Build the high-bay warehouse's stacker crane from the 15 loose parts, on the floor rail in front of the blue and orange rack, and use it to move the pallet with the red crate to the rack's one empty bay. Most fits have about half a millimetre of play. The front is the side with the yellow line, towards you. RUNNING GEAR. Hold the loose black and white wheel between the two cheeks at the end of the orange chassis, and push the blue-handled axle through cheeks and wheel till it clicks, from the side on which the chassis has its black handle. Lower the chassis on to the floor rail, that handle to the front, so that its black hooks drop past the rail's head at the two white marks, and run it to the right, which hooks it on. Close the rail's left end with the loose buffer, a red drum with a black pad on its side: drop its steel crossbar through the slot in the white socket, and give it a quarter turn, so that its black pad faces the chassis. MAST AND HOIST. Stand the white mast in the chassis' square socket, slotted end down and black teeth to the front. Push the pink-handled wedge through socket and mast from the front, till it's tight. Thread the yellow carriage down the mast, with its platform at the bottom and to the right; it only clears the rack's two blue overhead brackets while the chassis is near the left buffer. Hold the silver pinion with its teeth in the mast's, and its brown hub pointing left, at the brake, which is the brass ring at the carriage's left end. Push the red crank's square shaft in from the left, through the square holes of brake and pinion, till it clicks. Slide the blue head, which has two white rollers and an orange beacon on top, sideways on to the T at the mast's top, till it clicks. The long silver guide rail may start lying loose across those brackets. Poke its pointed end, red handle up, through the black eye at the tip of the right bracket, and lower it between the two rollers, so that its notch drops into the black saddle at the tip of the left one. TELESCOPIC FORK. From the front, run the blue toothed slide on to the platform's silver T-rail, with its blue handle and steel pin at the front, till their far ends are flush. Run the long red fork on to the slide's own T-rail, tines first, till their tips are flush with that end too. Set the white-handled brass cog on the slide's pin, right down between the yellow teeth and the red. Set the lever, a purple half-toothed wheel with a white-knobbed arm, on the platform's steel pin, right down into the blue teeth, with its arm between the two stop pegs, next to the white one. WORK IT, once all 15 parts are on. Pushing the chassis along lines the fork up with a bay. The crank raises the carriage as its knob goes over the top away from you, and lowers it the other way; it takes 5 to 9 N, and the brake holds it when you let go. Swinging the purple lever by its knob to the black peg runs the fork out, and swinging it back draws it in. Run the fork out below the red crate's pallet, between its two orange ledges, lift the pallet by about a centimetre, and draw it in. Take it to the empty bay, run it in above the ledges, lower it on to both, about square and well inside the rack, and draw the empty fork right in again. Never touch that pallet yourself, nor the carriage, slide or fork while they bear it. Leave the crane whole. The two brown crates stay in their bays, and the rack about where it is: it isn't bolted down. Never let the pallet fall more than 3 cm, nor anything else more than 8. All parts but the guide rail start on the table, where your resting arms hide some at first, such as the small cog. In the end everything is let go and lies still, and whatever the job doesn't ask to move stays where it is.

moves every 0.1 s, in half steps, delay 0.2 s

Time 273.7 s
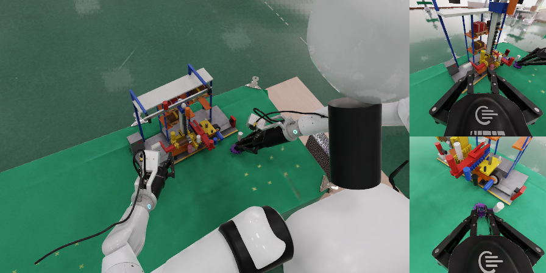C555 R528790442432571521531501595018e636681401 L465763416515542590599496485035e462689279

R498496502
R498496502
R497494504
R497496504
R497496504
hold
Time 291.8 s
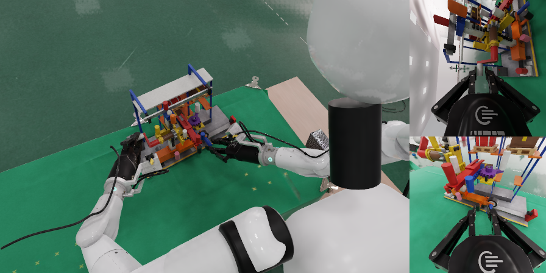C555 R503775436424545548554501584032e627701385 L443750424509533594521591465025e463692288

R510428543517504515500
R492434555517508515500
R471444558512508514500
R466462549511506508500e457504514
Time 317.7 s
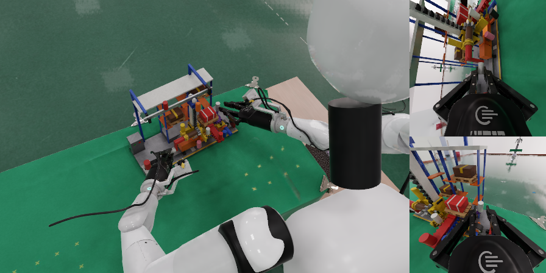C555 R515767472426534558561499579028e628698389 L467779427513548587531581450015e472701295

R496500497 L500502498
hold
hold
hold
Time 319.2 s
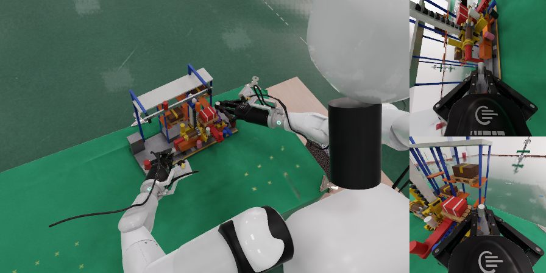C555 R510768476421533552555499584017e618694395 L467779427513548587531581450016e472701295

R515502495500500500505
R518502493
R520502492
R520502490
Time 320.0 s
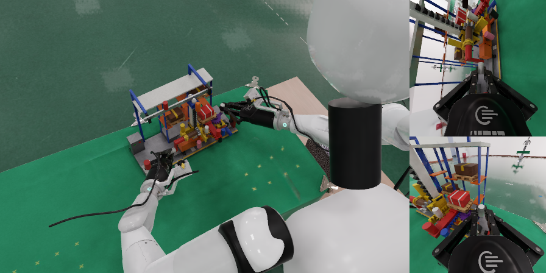C555 R515768473421533552555498584017e624694394 L467779427513548587531581450015e472701295

R515504474
R511504474
R507504473
R505504472
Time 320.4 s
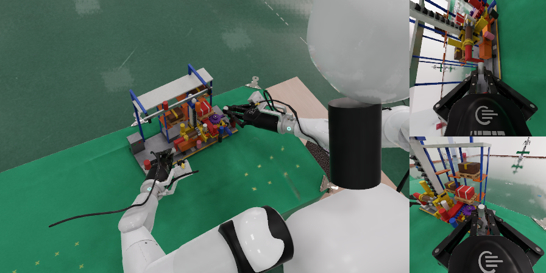C555 R518768469421533552555498584017e630694392 L467779427513548587531581450015e472701295

R501504472
R499504475
R499504484
R497504483
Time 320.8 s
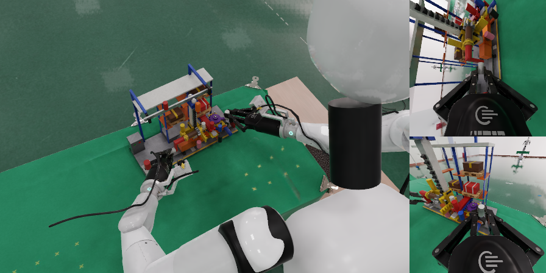C555 R518768464421533552555498584017e633696390 L467779427513548587531581450015e472701295

R495502481
R495504483
R495504485
R494502487
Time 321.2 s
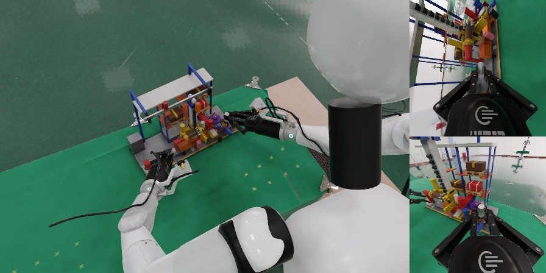C555 R518768462421533552555498584017e634697388 L467779427513548587531581450015e472701295

R494504487
R496504491
R497502495
R497502495
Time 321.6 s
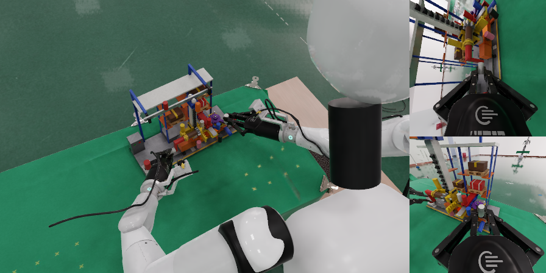C555 R518768461421533552555499584017e635697388 L467779427513548587531581450015e472701295

R497502495
R499502496
R499502496
R499502496
R499502496
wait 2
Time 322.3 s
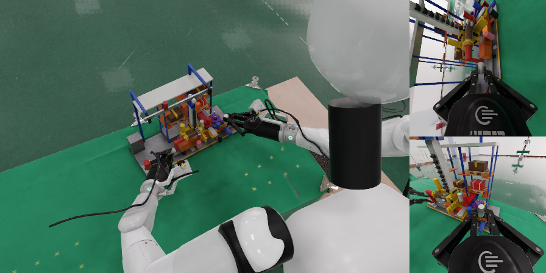C555 R517768460421533552555499584017e635697387 L467779427513548587531581450015e472701295

hold
R500502498
R499502496
R499502496
R497502493
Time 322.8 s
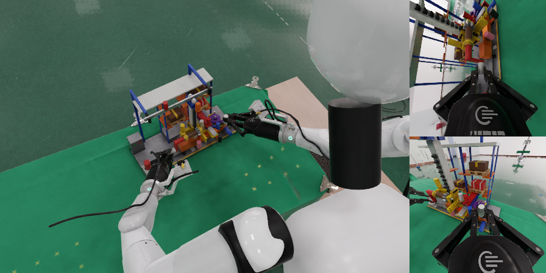C555 R517768460421533552555499584017e635697387 L467779427513548587531581450015e472701295

L502500500
L504502499
R501500504498502500514
R501500506
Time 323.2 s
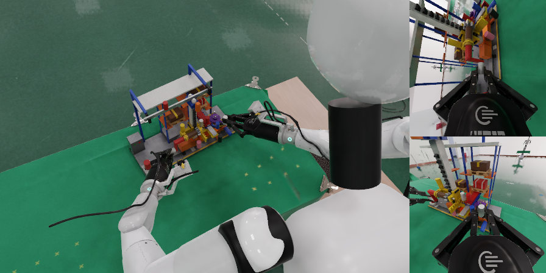C555 R517768459421533552555499584017e635698387 L467779427513548587531581450015e472701295

R501502506 L496504509494500497490
R502504509500500500493 L488506518491500494490
R503506507502500498491 L478500529491502496490
R502504509502500498493 L474496532491500496490
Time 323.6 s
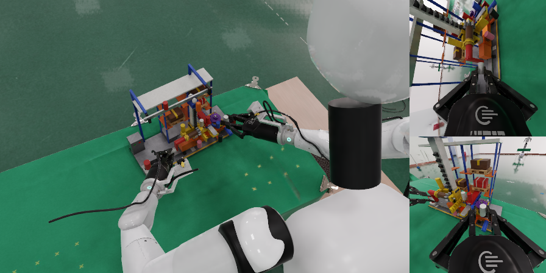C555 R516770458421534551555500584029e634698387 L467779428514550586533579449015e471700297

R501502506 L482494521
R503504507 L485488517498500500490
R501504506 L484484519
R503504507 L483480523
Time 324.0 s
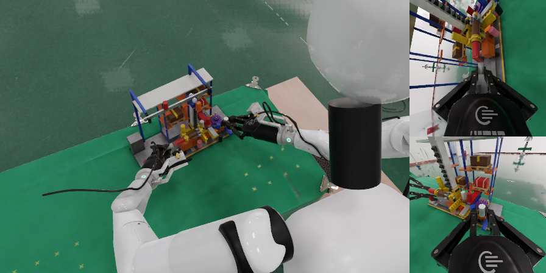C555 R516771458421535551555500584021e633698387 L465780432516554582534575444015e467696304

R503500507 L486476522500498498490
R502500509 L486474520
R503500507 L488472518
R503498507 L491476515
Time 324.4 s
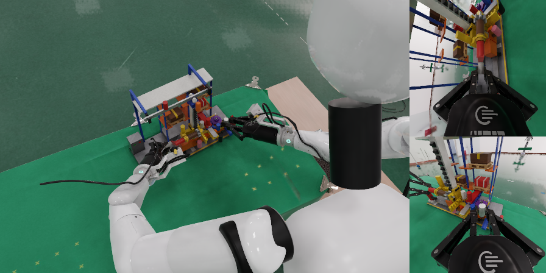C555 R516773458421535551554500584021e632699387 L463779434517556581534574442015e465694307

R503496507 L491478515
R503496507 L492484511
R503496507 L495490507
R503496507 L495492505
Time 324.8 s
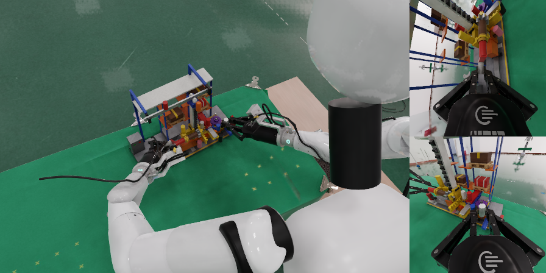C555 R516773458421534551554500584021e632699387 L463778435517556581534574442015e464693307

R503496507 L497494506
R501498504 L497494506
R501498504 L497492506
L497492506
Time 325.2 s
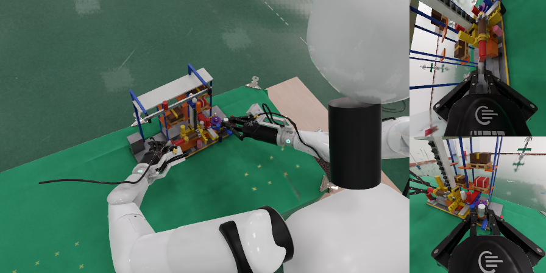C555 R516773459421534551555500584021e632699387 L463778434517555582534574442015e465694307

L497492506
L495492505
L495492505
L497492506
L497492506
L497492506
L497494506
L497494506
L497496504
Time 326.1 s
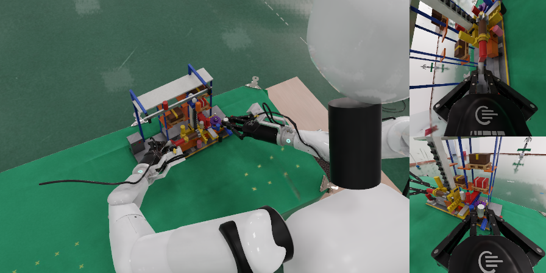C555 R516773459421534552555499584021e631699387 L463778435517555582535574443015e465694307

hold
hold
hold
hold
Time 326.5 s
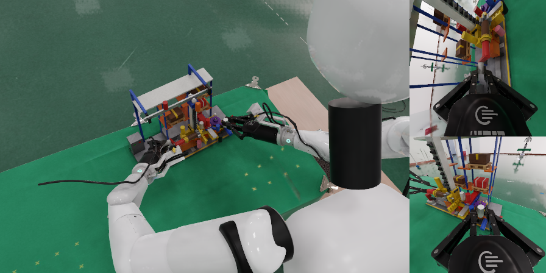C555 R516773459421534552555499584021e631699387 L462777435517555582535575443015e465694307

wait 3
R500500498 L500496502
R500500498502500502500 L499490506
R500500498502502502490 L497490506
R501502496500500500490 L497492506
R498500498498500502493 L500500500
R502498502500500500494 L503504496
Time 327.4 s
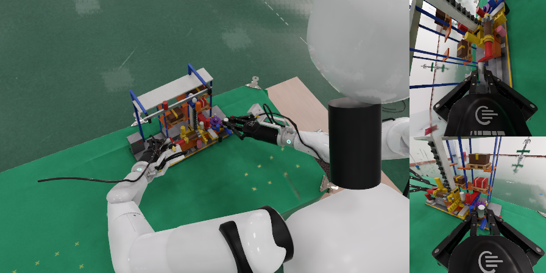C555 R517773459421533552555499584018e631699387 L462776436517555582535574443015e464694307

R503498505502502500494 L503504496
R504498509500502500494 L502502498
R506502511500504500504
R507500518
